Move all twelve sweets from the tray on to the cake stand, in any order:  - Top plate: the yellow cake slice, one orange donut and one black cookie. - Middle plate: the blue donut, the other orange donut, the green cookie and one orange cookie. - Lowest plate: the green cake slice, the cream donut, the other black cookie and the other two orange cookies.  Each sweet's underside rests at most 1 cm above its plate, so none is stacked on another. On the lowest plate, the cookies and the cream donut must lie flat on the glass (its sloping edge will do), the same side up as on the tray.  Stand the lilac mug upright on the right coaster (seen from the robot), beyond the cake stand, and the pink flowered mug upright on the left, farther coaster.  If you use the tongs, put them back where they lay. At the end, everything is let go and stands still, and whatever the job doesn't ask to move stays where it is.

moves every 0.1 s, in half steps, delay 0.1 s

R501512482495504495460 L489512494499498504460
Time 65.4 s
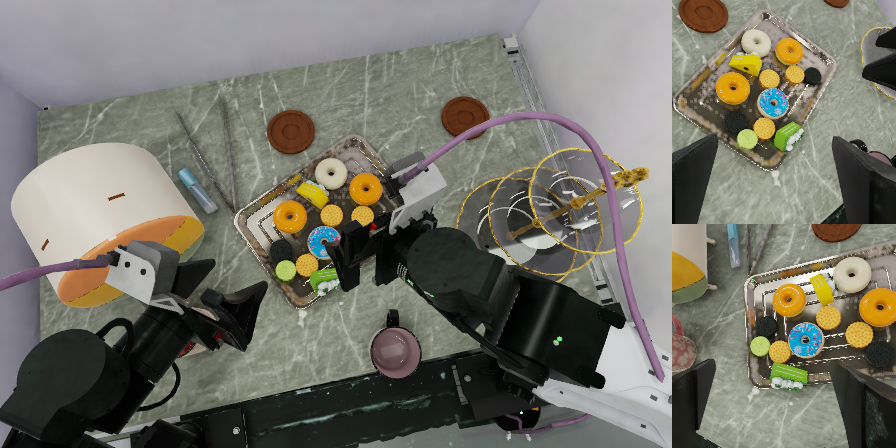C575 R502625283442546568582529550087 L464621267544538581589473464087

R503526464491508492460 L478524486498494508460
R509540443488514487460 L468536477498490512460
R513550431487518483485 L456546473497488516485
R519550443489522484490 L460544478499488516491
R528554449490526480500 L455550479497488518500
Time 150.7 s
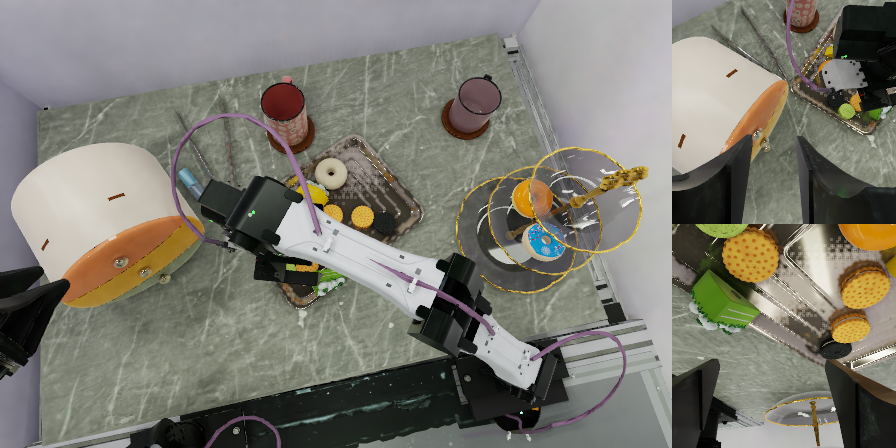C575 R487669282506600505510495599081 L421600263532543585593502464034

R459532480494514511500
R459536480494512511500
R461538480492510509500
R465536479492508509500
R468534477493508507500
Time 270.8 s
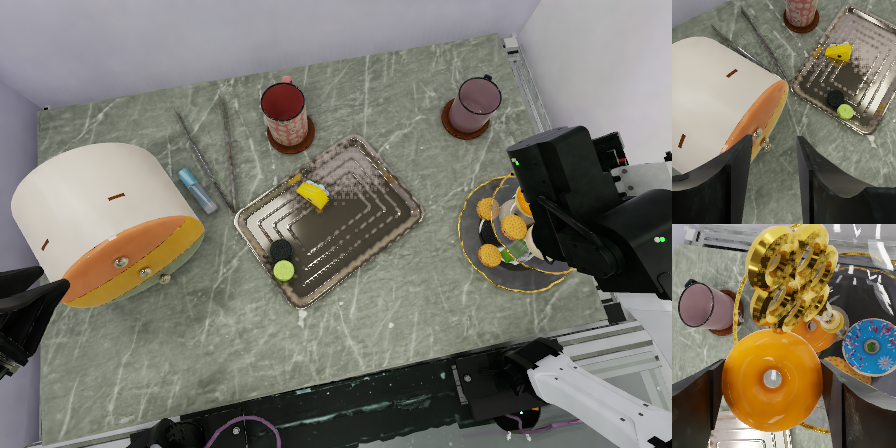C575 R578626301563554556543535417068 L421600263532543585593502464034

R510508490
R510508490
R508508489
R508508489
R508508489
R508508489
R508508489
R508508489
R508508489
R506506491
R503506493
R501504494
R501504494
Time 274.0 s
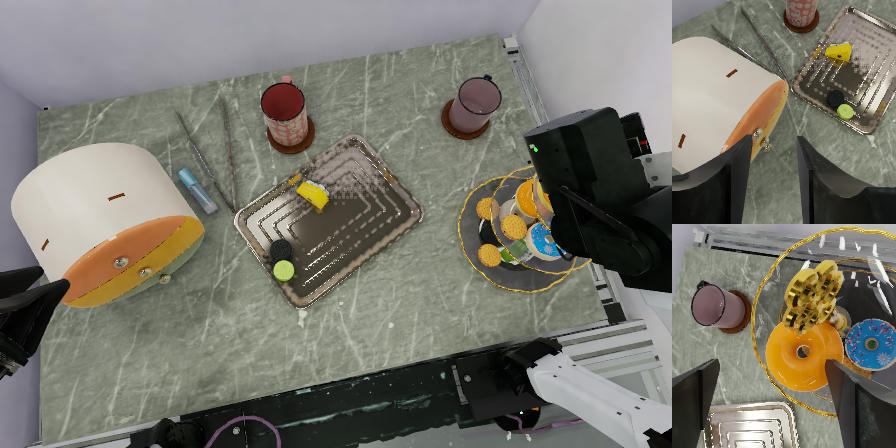C575 R576617301561555557545536418081 L421600263532543585593502464034

R413488520486448489500
R410492523488446489500
R404492530493444493500
R397492537495444493500
R392496542497442495500
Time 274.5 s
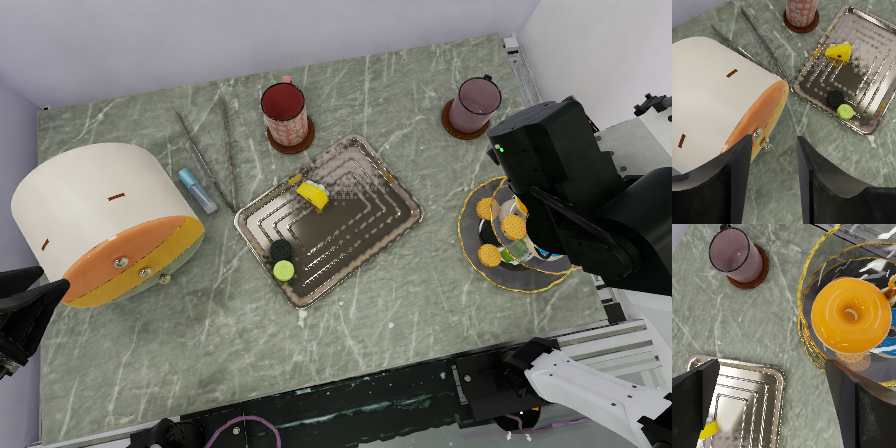C575 R562616303546558567569524432081 L421600263532543585593502464034

R388502543499442496500
R413496536502456498500
R413500536502456498500
R411510538503454496500
R422512532501462496500
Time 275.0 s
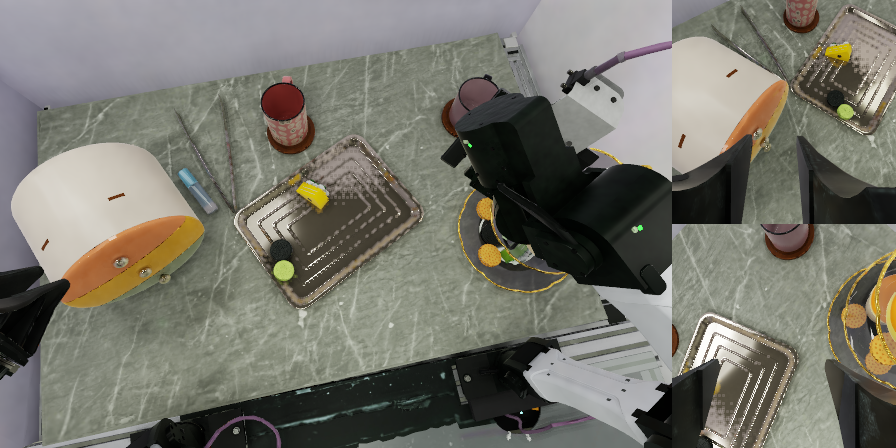C575 R548618308528560575586520453081 L421600263532543585593502464034

R412520534501458496500
R405518536503454496500
R421512531504462499500
R412518534504458499500
R408520535506454499500
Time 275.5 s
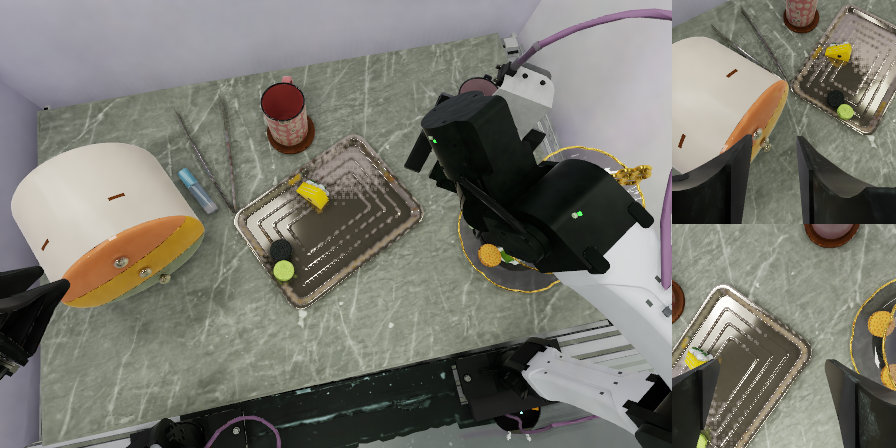C575 R536624311513562577595514472081 L421600263532543585593502464034

R417514531506460499500
R410522531506456499500
R404522534508452500500
R417516529508460502500
R411522529508456500500
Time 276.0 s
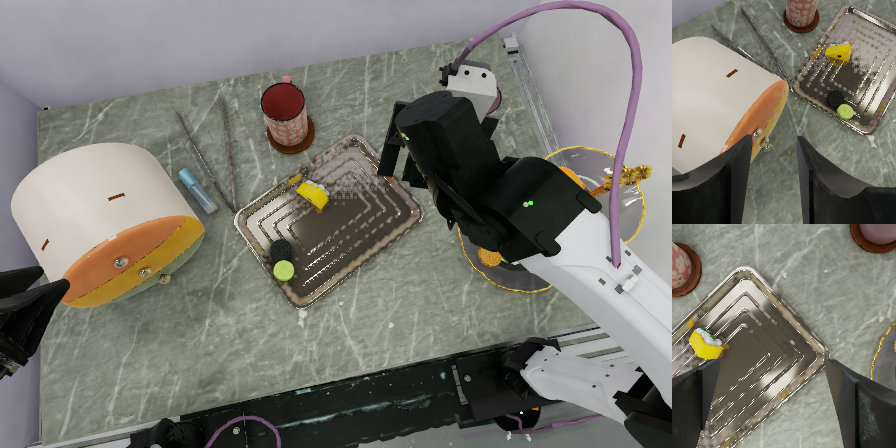C575 R525631315498564577599511493081 L421600263532543585593502464034

R404524530510452500500
R417516527510460502500
R411524525510454502500
R408526525512450502500
R420516523513458505500
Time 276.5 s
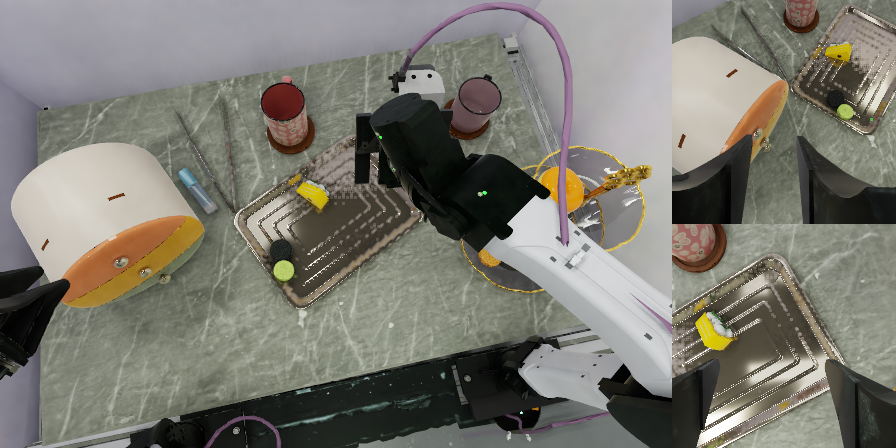C575 R515639318484565574599508514081 L421600263532543585593502464034

R412522522513454505500
R406524520513450505500
R397530518515442505500
R391538515518438503500
R392542511519436506500
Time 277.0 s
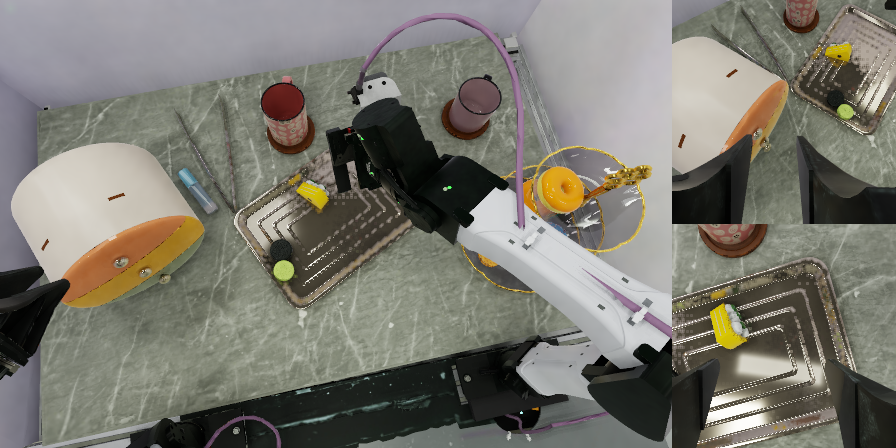C575 R505649320468566568592505539081 L421600263532543585593502464034

R390536509521436508500
R395534506522436510500
R399528505524440511500
R414516503522450512500
R426510504522460512500
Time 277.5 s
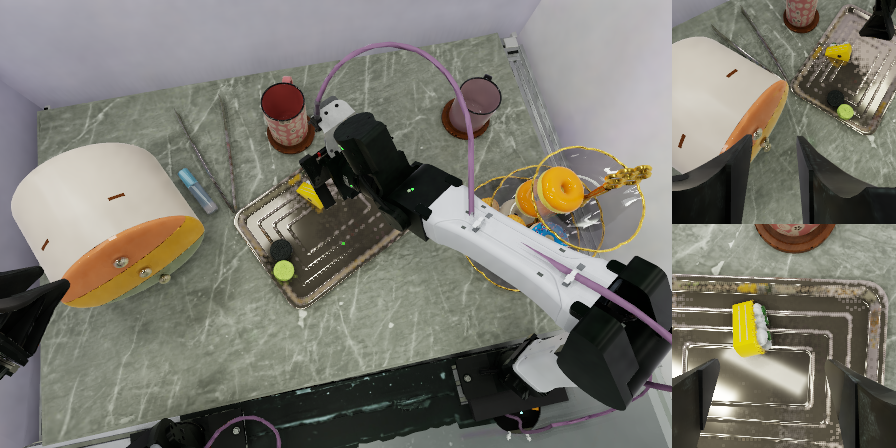C575 R493662319449565557576503565081 L421600263532543585593502464034

R438504504520468514500
R446504504518474514500
R450506505516478513500
R453502503514480511500
R455500503514482511500
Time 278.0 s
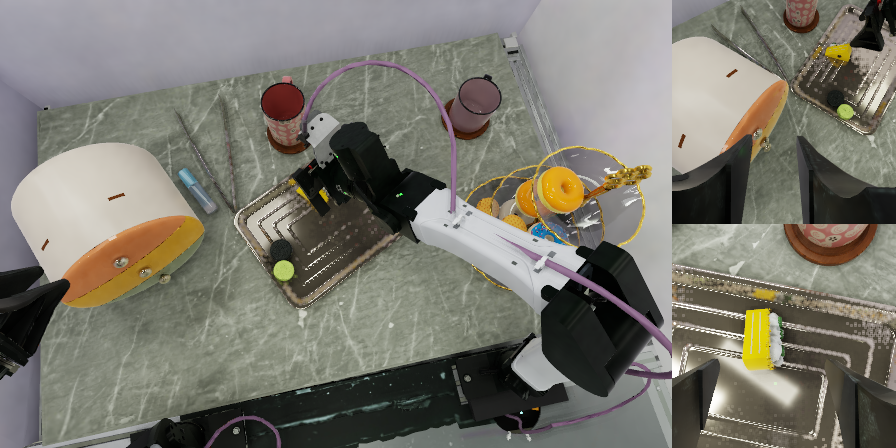C575 R488668319441562552567501575081 L421600263532543585593502464034

R456496504514482511500
R459498502512484511500
R461500503512484511500
R463496503512486511500
R463492503510486510500
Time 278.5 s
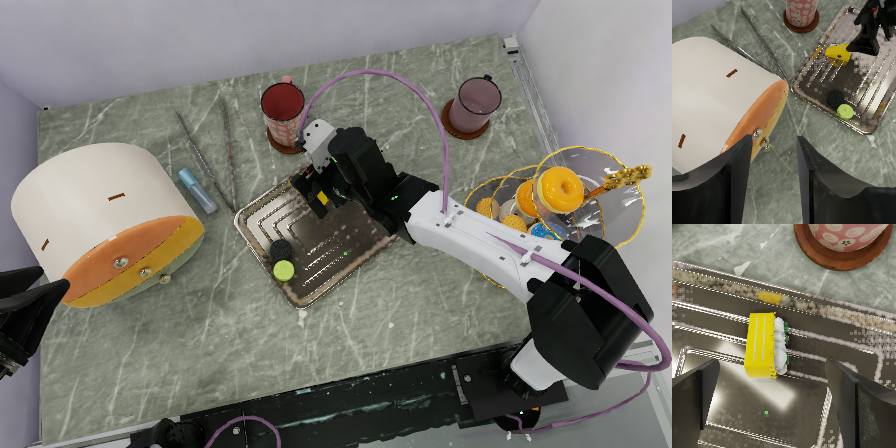C575 R487671319438561550563500578081 L421600263532543585593502464034

R465486503510488510500
R467482504510490510500
R467480504510490510500
R467480504510490510500
R469480504510490510500
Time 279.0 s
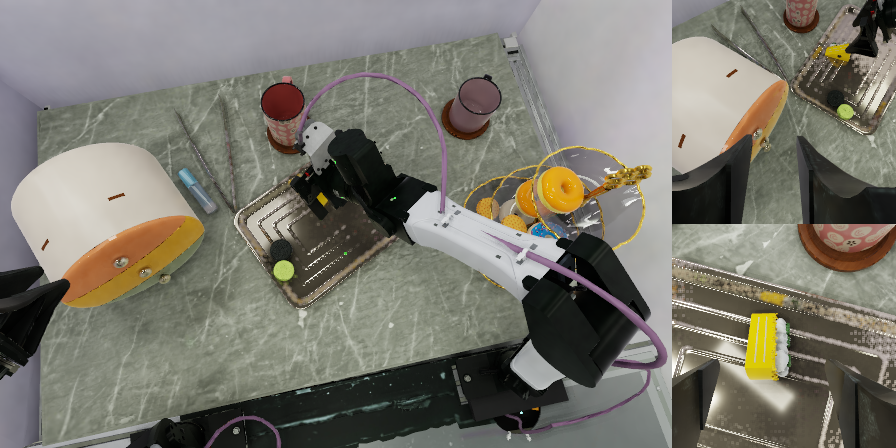C575 R486672319437560549562500579081 L421600263532543585593502464034

R469480504510490510500
R469482504510490510500
R469482504510492510500
R469482504508492510500
R471484502509492508500
R471484502509492508500
R471484502509492508500
R471484502509492508500
R471484502509492508500
R471484502509492508500
R473484503509492508500
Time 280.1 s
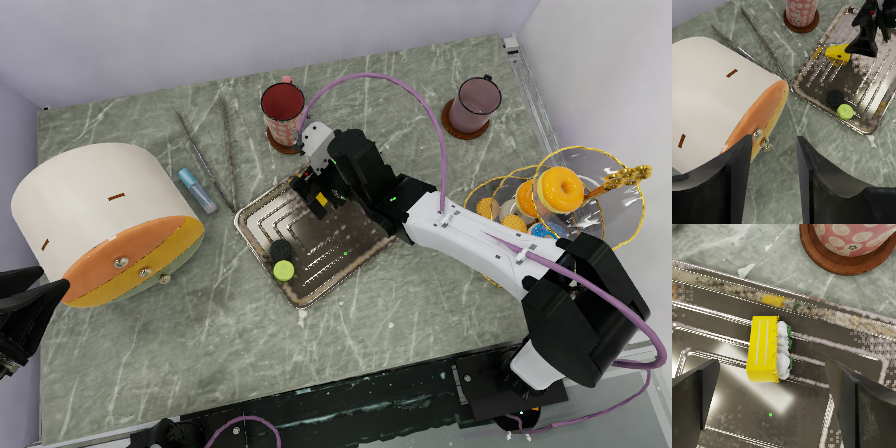C575 R485672318436559549561500579081 L421600263532543585593502464034

R478484506507494507500
R486486508505496505500
R491488506503498505500
R493488507
R493488507
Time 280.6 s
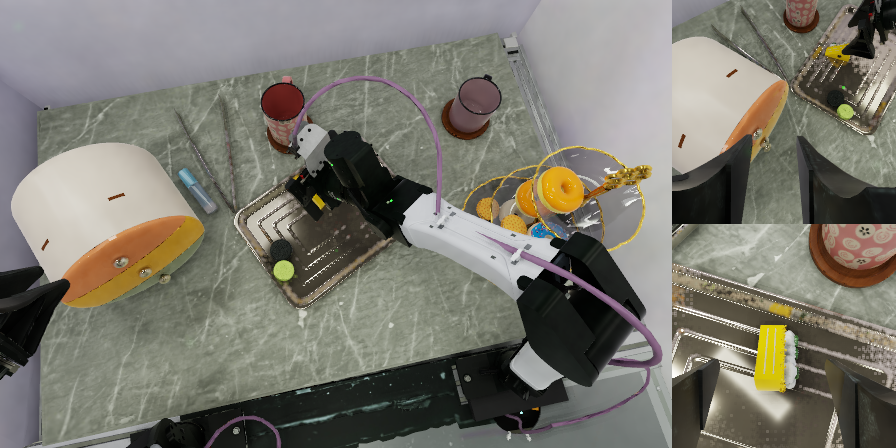C575 R483672318434557548559499581081 L421600263532543585593502464034

R493488507
R495490507
R495488507
R495488507
R495490507
R495490507
R495488507
R495490507
R493506507504500503485
R493522507504500503485
R493540507502500502489
R497552504
R498550502
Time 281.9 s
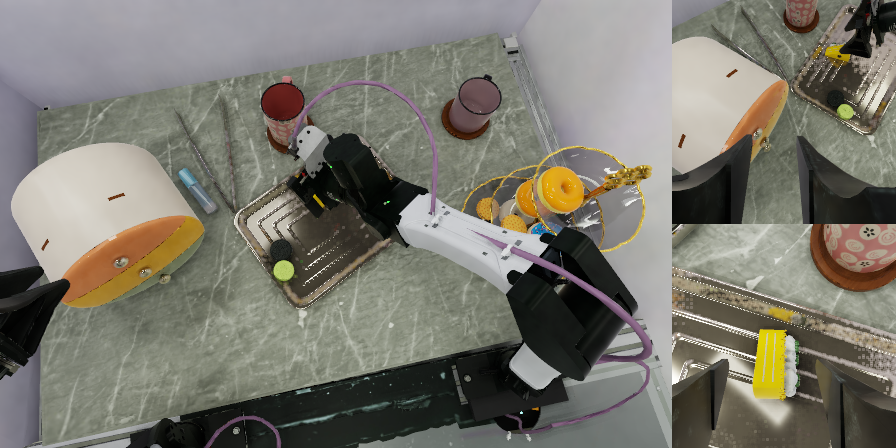C575 R482675319433557549559499581067 L421600263532543585593502464034

R498528502
R495516503
R495510505505500505500
R495514505
R498522502
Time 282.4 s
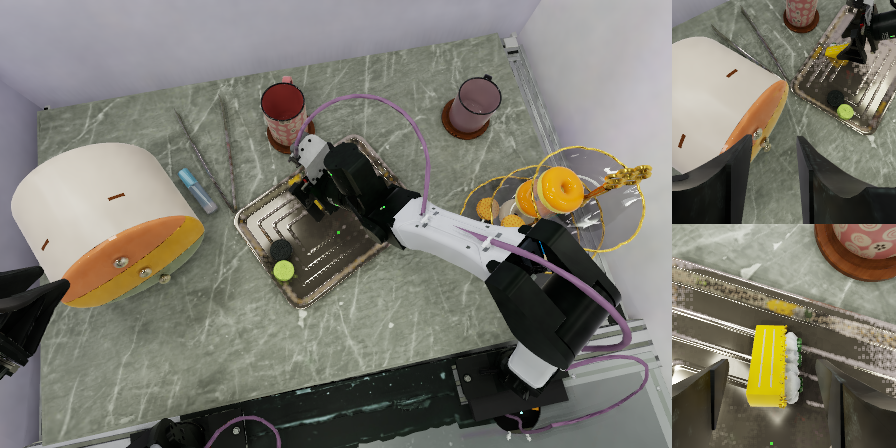C575 R482681319433556549559499581067 L421600263532543585593502464034

R498522500
R498518502
R498516502
R498512502
R500508500
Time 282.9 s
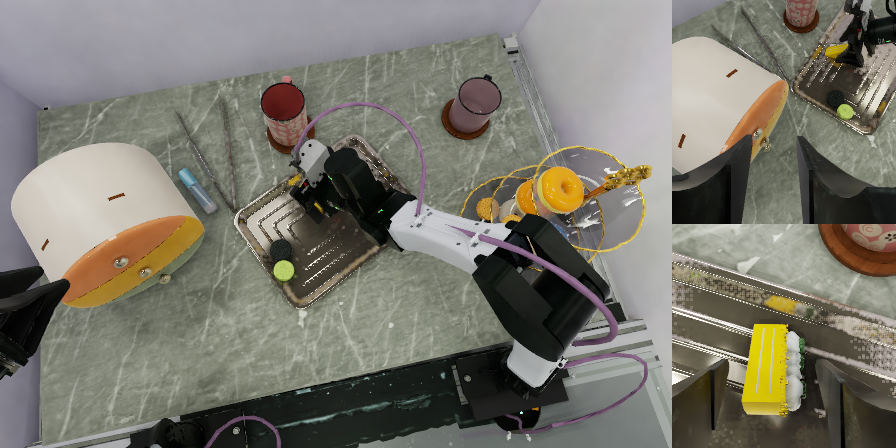C575 R482685319433556549558499581067 L421600263532543585593502464034

R500504500
hold
hold
hold
hold
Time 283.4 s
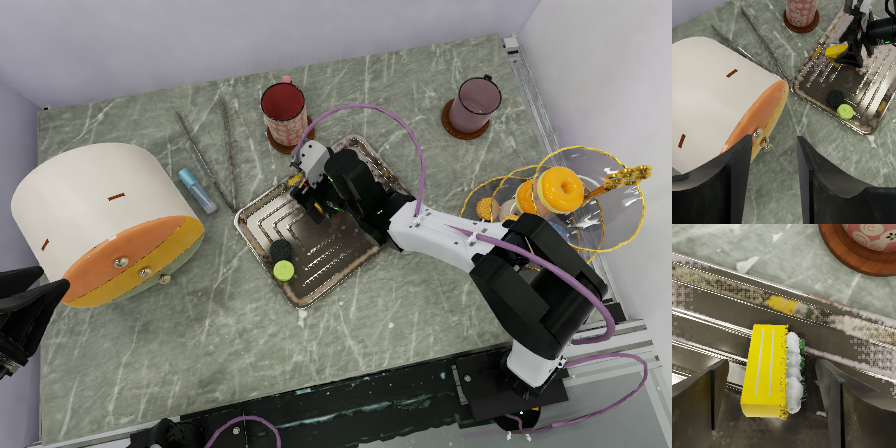C575 R482686319433556549558499581067 L421600263532543585593502464034

hold
hold
hold
hold
R500500500500500500494
R500502500500500500494
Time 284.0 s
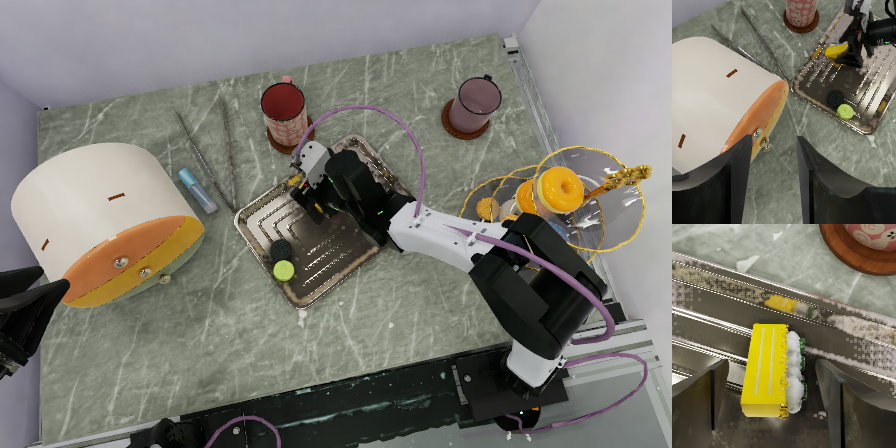C575 R482686319433555549558499581066 L421600263532543585593502464034

R500500500500500500488
R500500500500500500488
R500500500500500500488
R500500500500500500488
R500500500500500500488
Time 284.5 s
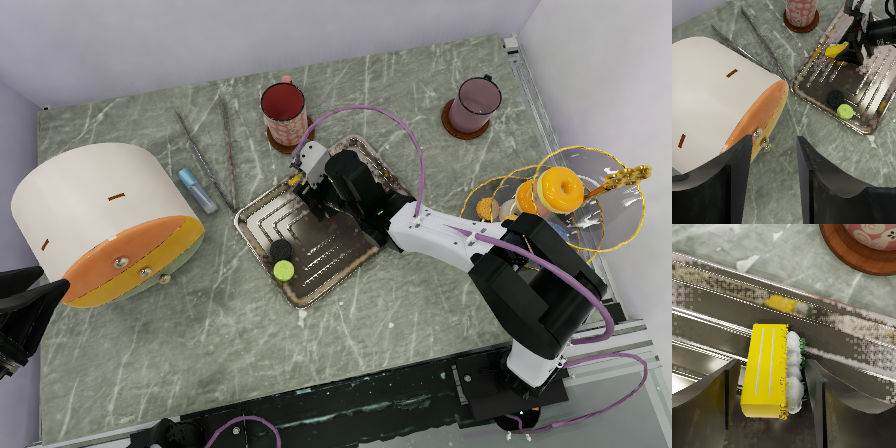C575 R482686319433555549558499581048 L421600263532543585593502464034

R500500500498500500488
R502500500498500500488
R502500500498500500488
R500500500500500500488
R500500500498500500488
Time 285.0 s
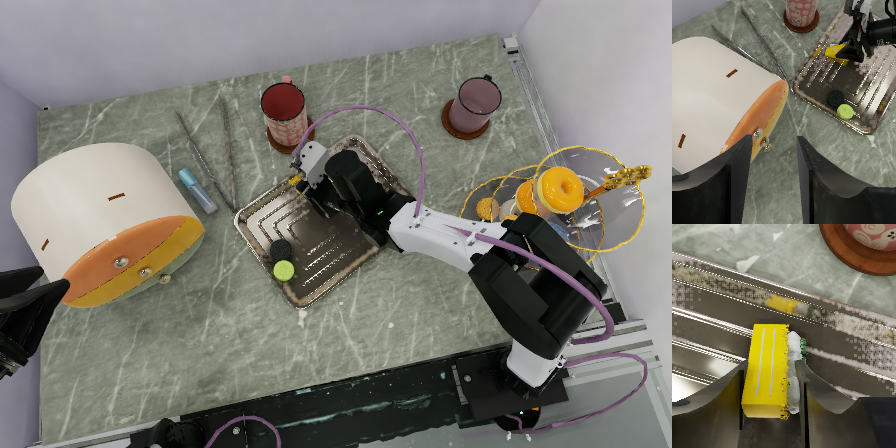C575 R482686319433555549558499581033 L421600263532543585593502464034

R502500500498500500494
R502474500498500500494
R502450500500500500494
R511412504500500498504
R523374509501502496500
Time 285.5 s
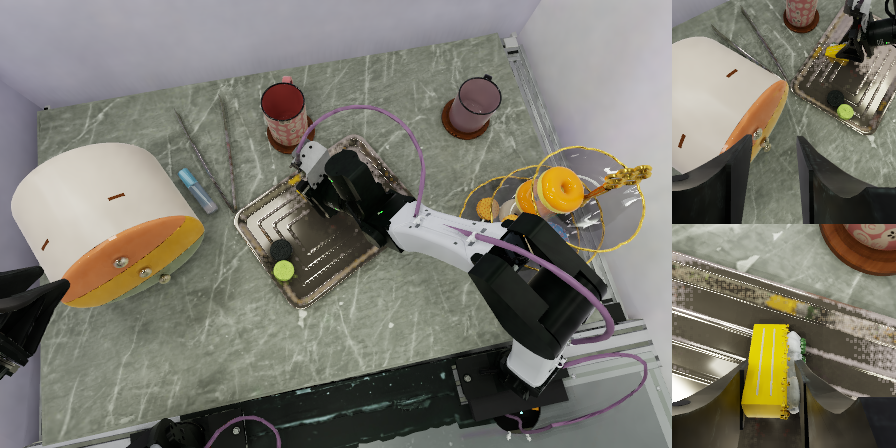C575 R482686319433556549558499581032 L421600263532543585593502464034

R549344520505504495500
R540360522508502500500
R566368527509504498500
R589388526506506491500
R610390522505506487500
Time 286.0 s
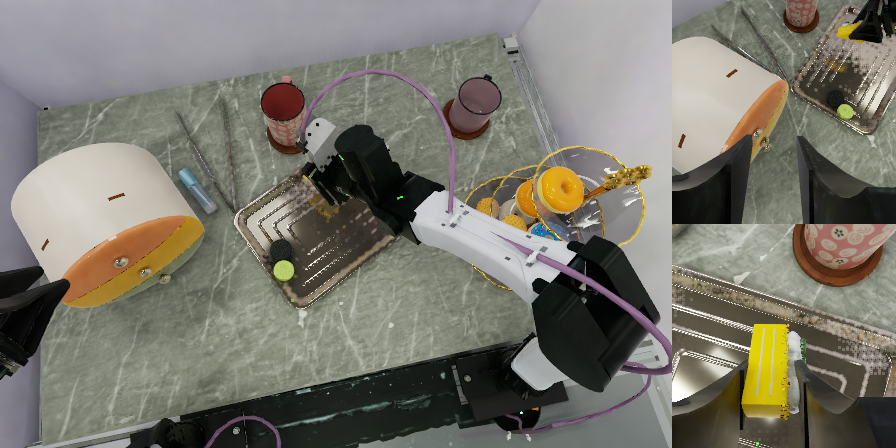C575 R488668320435557550559496581032 L421600263532543585593502464034

R620370523510506490500
R584386517511504496500
R583388512511502496500
R588394509511502494500
R606386509514504492500
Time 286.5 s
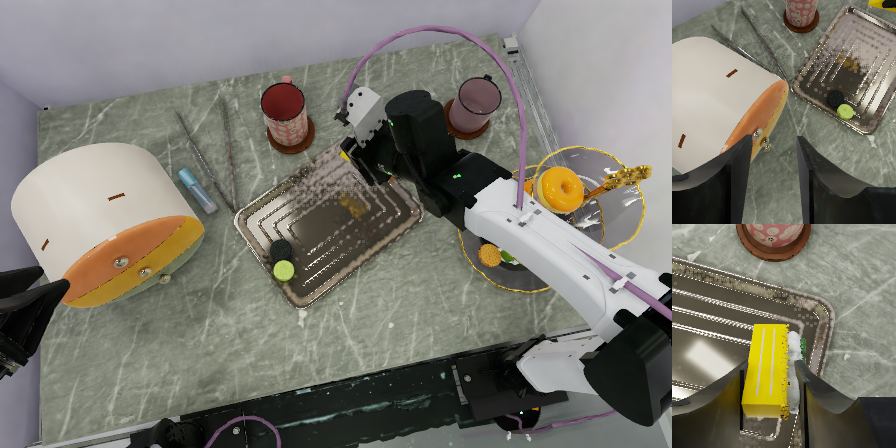C575 R506654325442560555562489577032 L421600263532543585593502464034

R622366512520508494500
R587384505519504498500
R582386500519502498500
R584394496519502498500
R605386496519504496500
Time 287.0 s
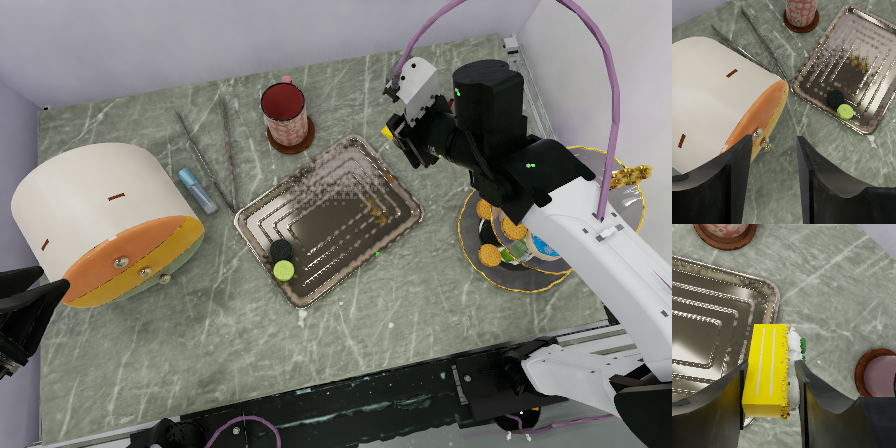C575 R523639328447557563565480573032 L421600263532543585593502464034

R623370496525510495500
R585388490521506496500
R581392481521504496500
R586400476520506494500
R609396474520510492500
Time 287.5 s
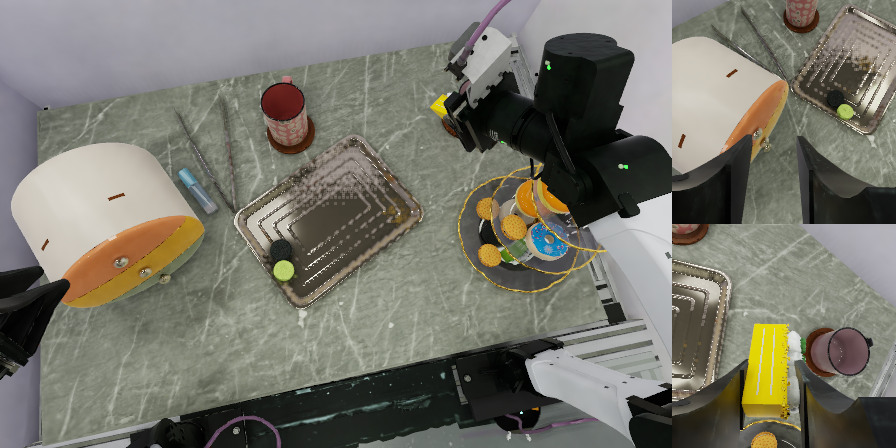C575 R539624329452551571568471567032 L421600263532543585593502464034

R629384468524516490500
R626380459527514489500
R609396454523512488500
R595414453519512487500
R582430455514510489500
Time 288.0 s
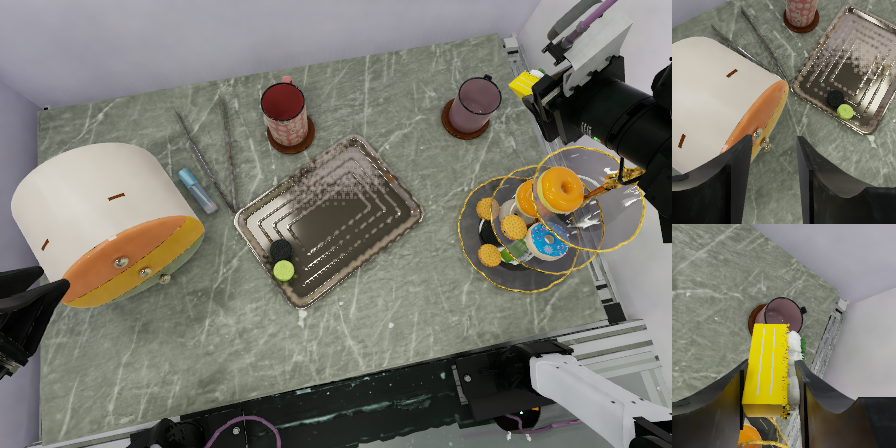C575 R562609327464545582573459555032 L421600263532543585593502464034

R581438453513512488500
R581436449513514488500
R580434444513514488500
R579436440513516488500
R578440436511516488500
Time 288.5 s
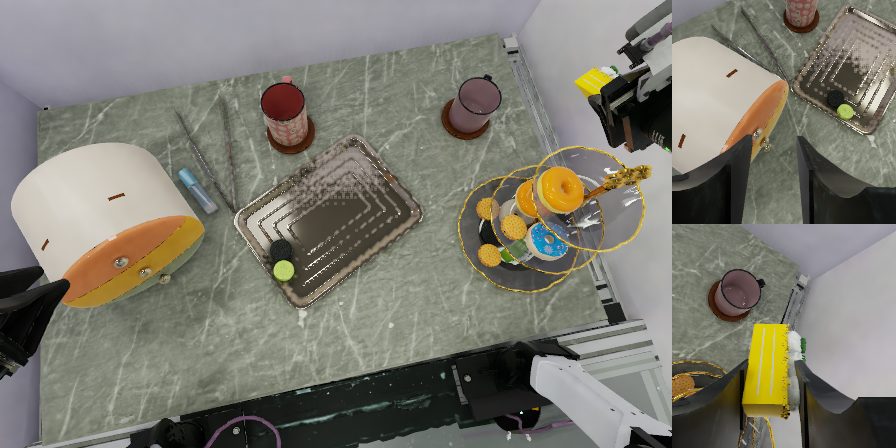C575 R580600321477542588575450543032 L421600263532543585593502464034

R576446435509516487500
R573454429505516487500
R570462426502516488500
R564470421500516488500
R551492416493514493500
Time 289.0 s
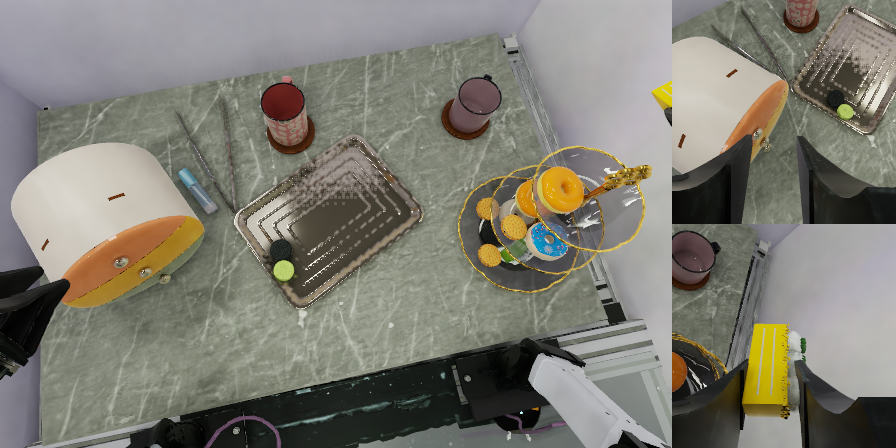C575 R597595312493541591576444532032 L421600263532543585593502464034

R537510414486510497500
R526522418484506501500
R502544429480498508500
R479562441478490516500
R465570452478486520500
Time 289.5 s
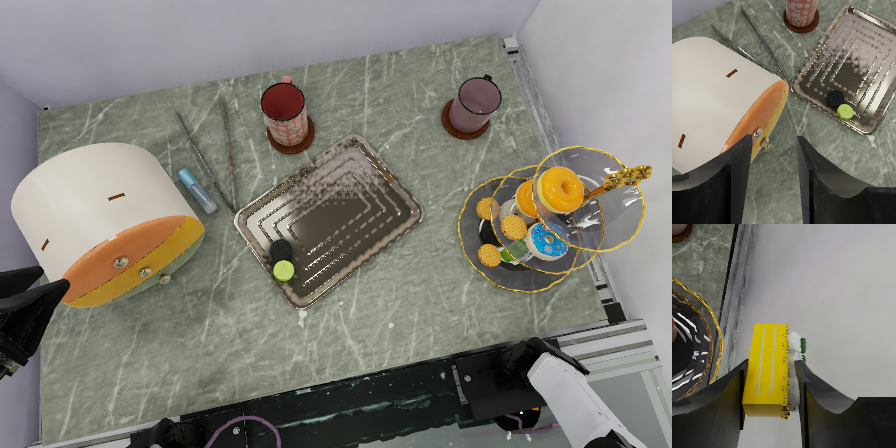C575 R607599300501549587578445530032 L421600263532543585593502464034

R459580459477486522500
R460578466482488521500
R459572470486488520500
R463552472491492515500
R472536478496494509500
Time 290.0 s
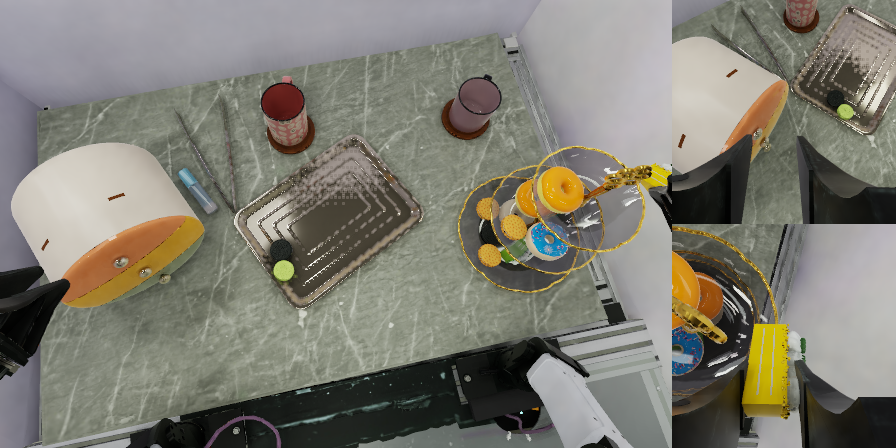C575 R602615296490560579581459542032 L421600263532543585593502464034

R477528483501496506500
R482524488503496505500
R485518493504496503500
R489510496506496503500
R488506498506496503500
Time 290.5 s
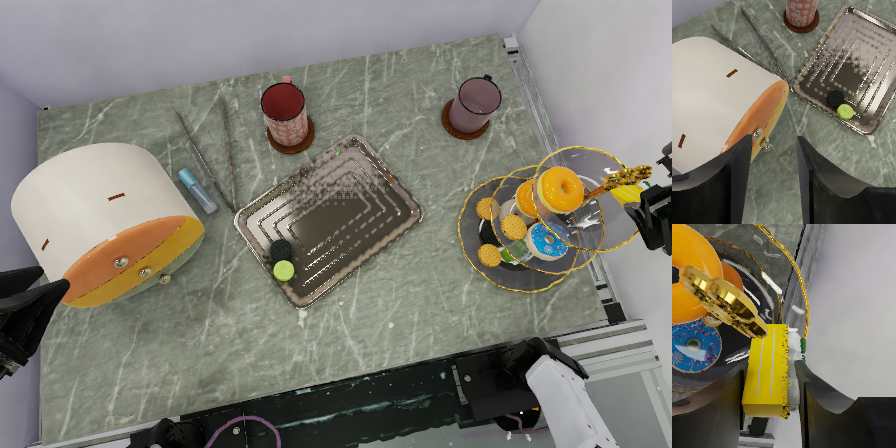C575 R600623293487563577582463544032 L421600263532543585593502464034

R487506495506496503500
R487504495506498501500
R487504495506498501500
R487502493
R491500494
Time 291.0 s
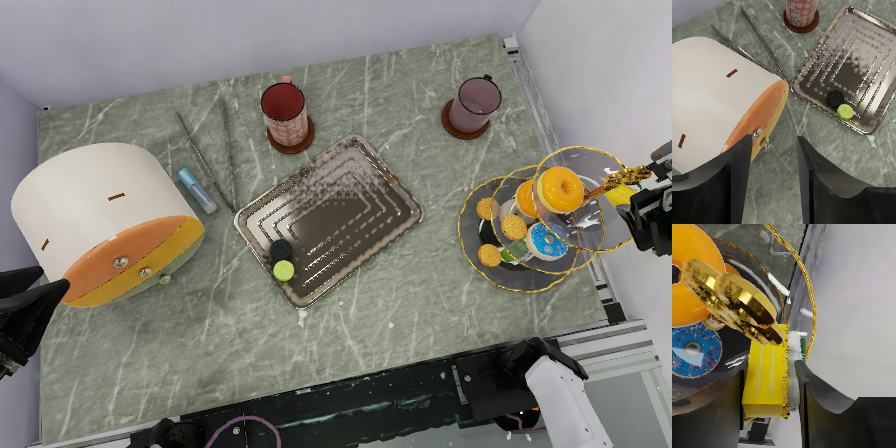C575 R599626294487561578581462544032 L421600263532543585593502464034

R491498492
R491498492
R491498492
R491498492
R491498492
R491498492
R491500492
R491500492
R493502495
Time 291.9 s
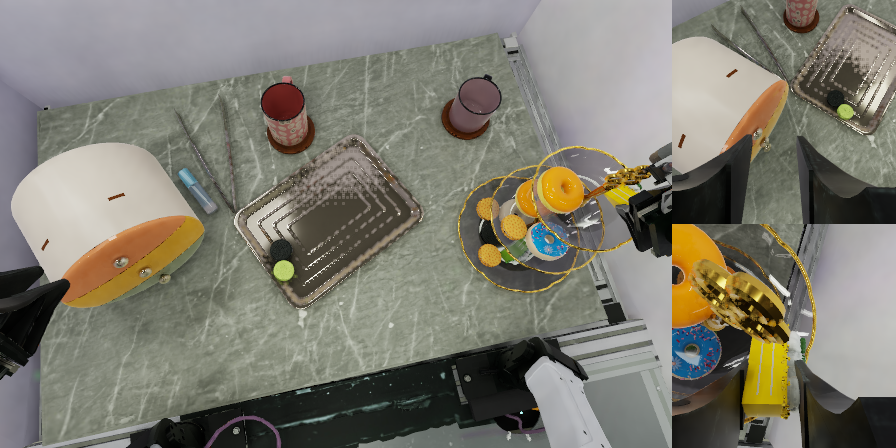C575 R599626294487560579581460543032 L421600263532543585593502464034

R494504497
R494504497
R494504497
R494504497
R494504497
R494504497
R496504497
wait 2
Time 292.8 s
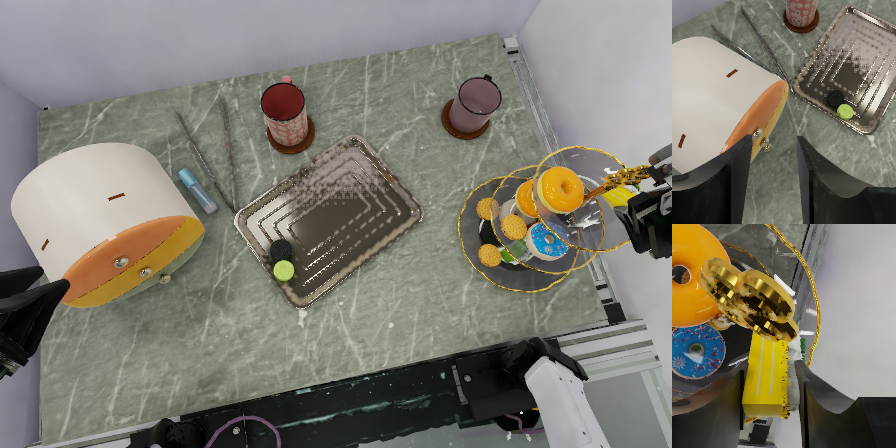C575 R598626293486560578581462544032 L421600263532543585593502464034

hold
hold
hold
R500500500500500502520
R500500500500500502520
R500500500500500500517
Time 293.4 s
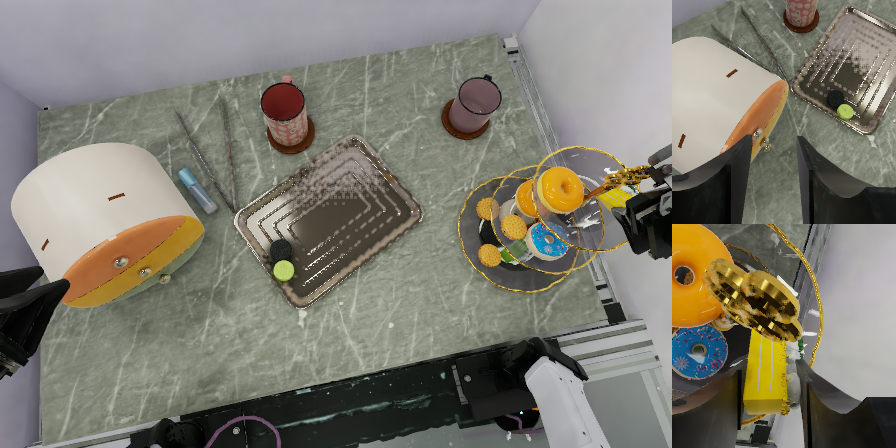C575 R598626293485560578581462544043 L421600263532543585593502464034

hold
R502476500
R502452498
R487424483491504502500
R471404470487508504500
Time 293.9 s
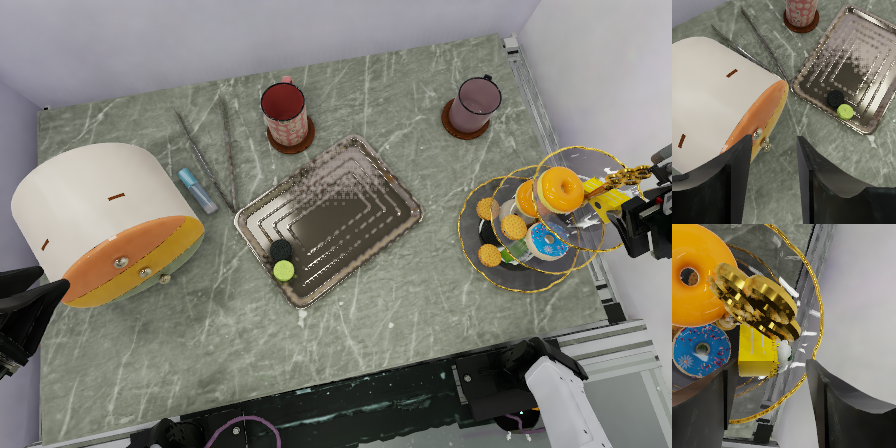C575 R597625293485561578582464545052 L421600263532543585593502464034

R449428447476512506500
R436466430468516508500
R443498426462520509500
R444510430457526510500
R442506440458530508500
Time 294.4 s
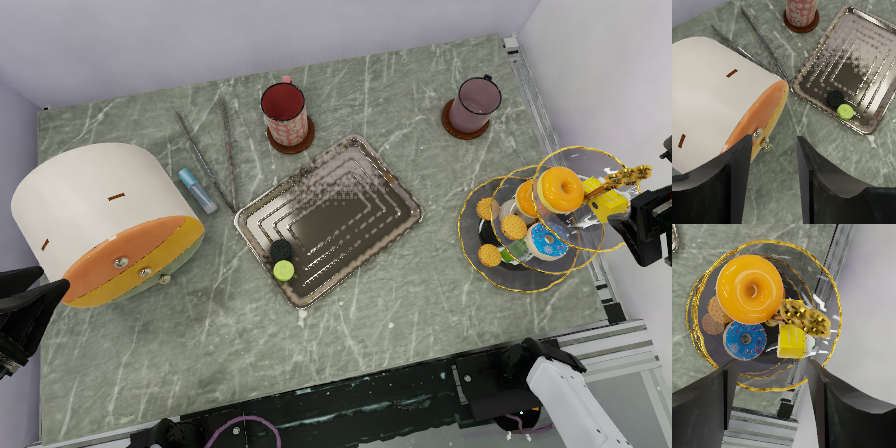C575 R585611286482568571583473548052 L421600263532543585593502464034

R458504455464528505500
R460510478465530501500
R460514498465532499500
R449510508470526498500
R446510518474528495500
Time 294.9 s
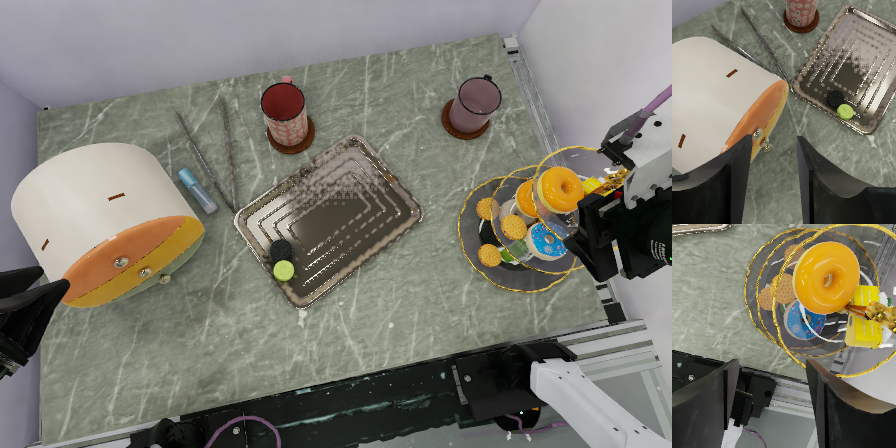C575 R570613280480582553586489549052 L421600263532543585593502464034

R447512522481530492500
R440510525483528493500
R438514527487528491500
R437516528490528488500
R436518526494528487500
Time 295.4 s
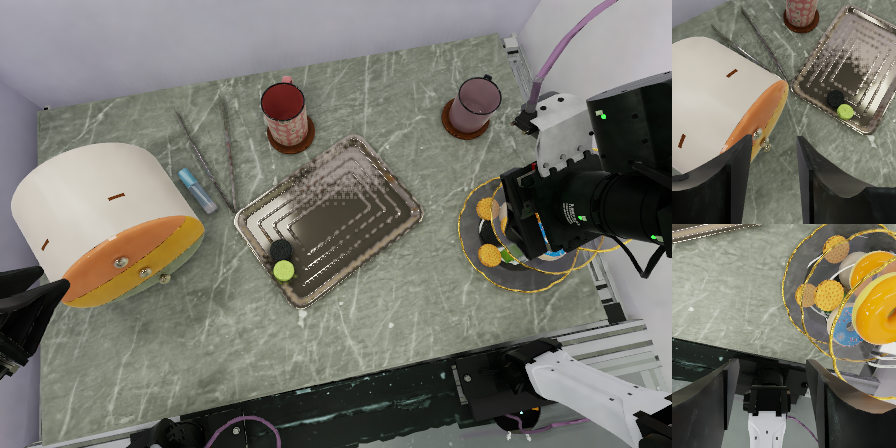C575 R555617284485591539590496544052 L421600263532543585593502464034

R463508523500524488500
R463508523502524488500
R459510524505524487500
R440516527505524485500
R428528525505524485500
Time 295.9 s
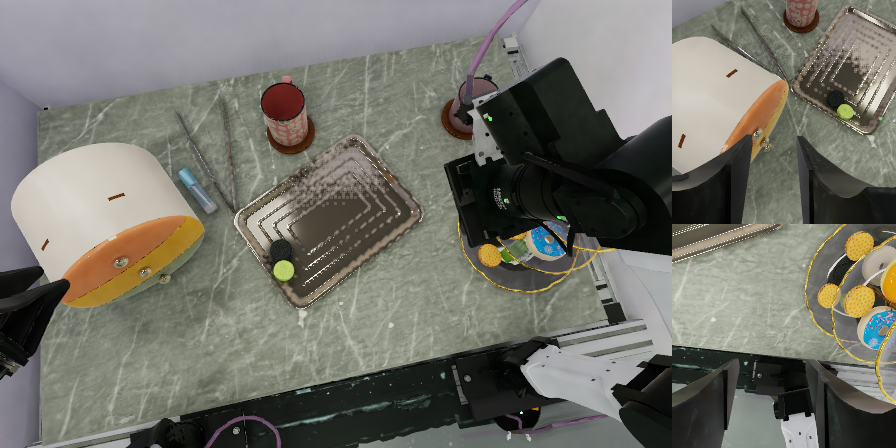C575 R542622286492594534593495536052 L421600263532543585593502464034

R432534525507526483500
R436530526511528484500
R458512526514522489500
R458514528516522491500
R454518528518524489500
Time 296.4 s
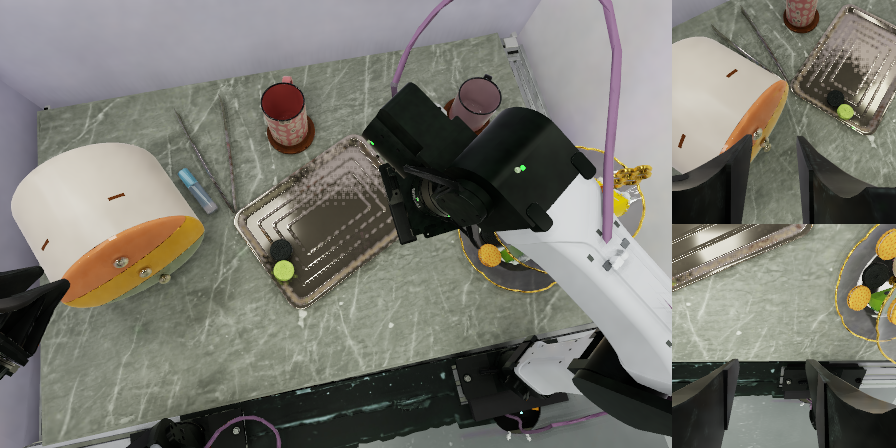C575 R527630287502595531596489527052 L421600263532543585593502464034

R437526528520524490500
R425536528523522488500
R425540528522524490500
R429536529526524493500
R427532531529524496500
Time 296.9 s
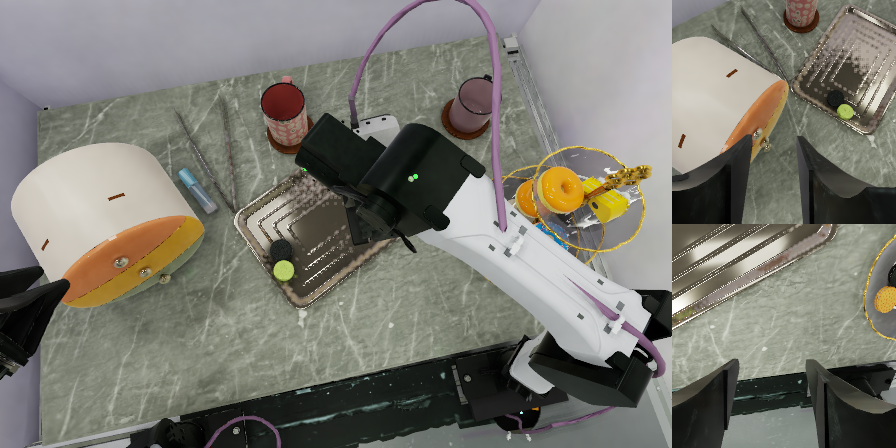C575 R514639288510594533597484517052 L421600263532543585593502464034

R429532529531524496500
R427534529533524498500
R425536528533524500500
R428538527535522501500
R426536526534522503500
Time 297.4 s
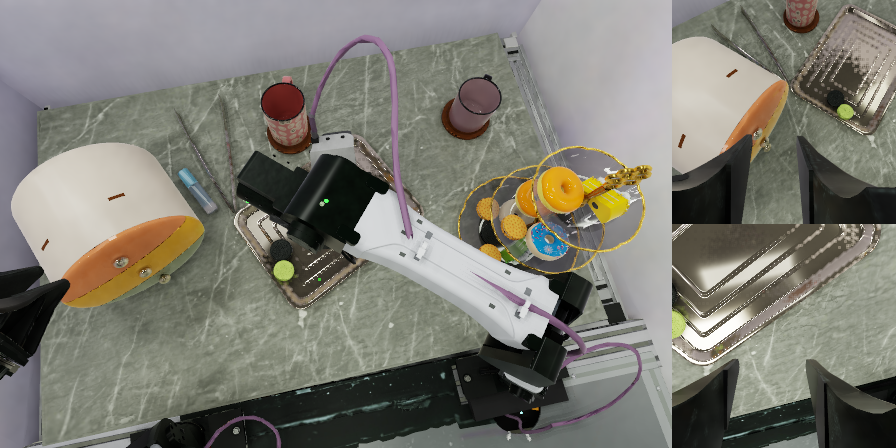C575 R500647288515591539598482505052 L421600263532543585593502464034

R428538525536520505500
R426538524535520507500
R428538525535520507500
R426540524537520509500
R429542521537518509500
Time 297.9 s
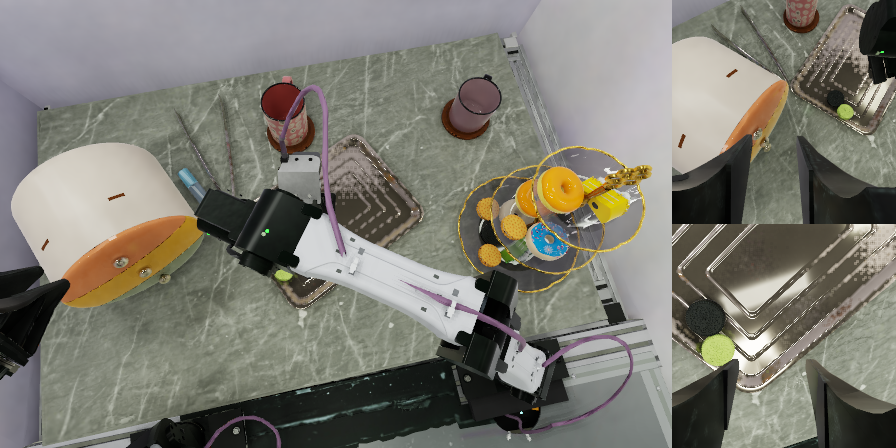C575 R484659288516586548599487492052 L421600263532543585593502464034

R437540518535516509500
R453524521531514508500
R462518525529512508500
R472514527527510505500
R477516526526508505500
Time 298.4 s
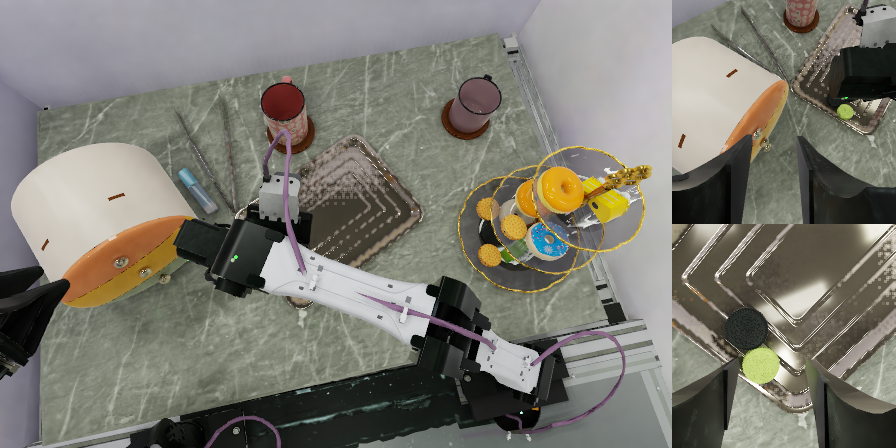C575 R474669287515583554598494483052 L421600263532543585593502464034

R480520520524506501500
R486522518523504498500
R493522517522502494500
R497522516520502494500
R497518518518502493500
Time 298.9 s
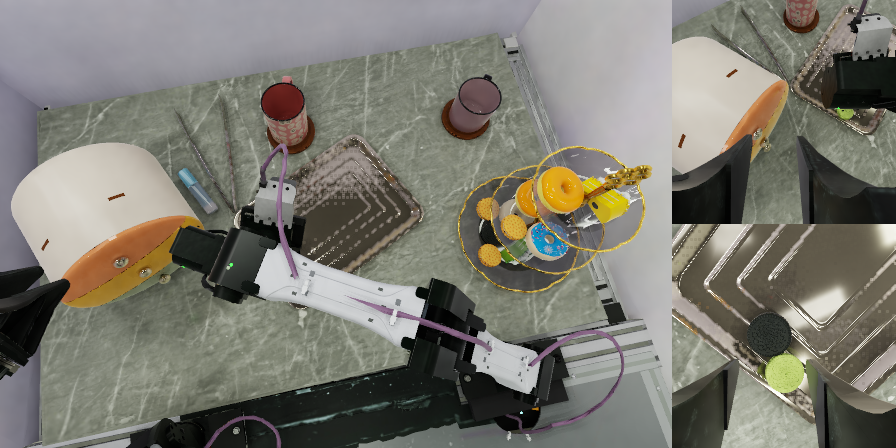C575 R469672287512581557598500480052 L421600263532543585593502464034

R499518516518502493500
R499518516518502491500
R503512515518502491500
R505508515518502491500
R507502516516502491500
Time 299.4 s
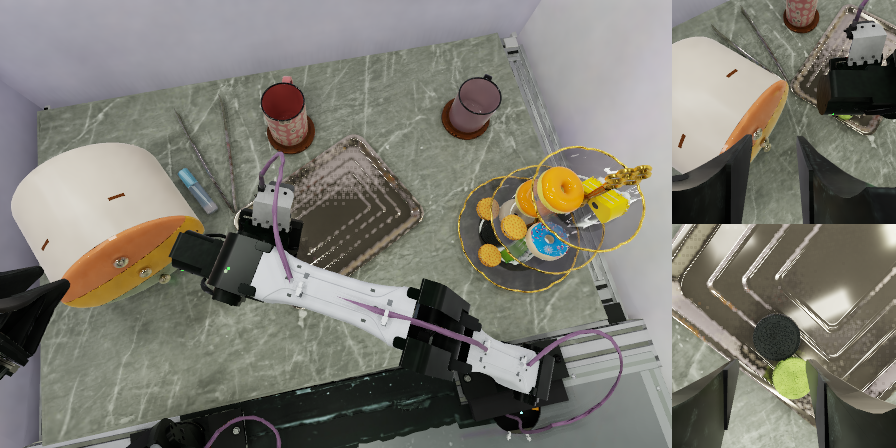C575 R467675287511580558598501479052 L421600263532543585593502464034

R509500518516500491500
R511500516516500489500
R511500516516500489500
R511500516516500489500
R511500516516500489500
R511500516514500489500
R511500516514500489500
R511500516514500489500
R511500516516500491500
R509498516516500491500
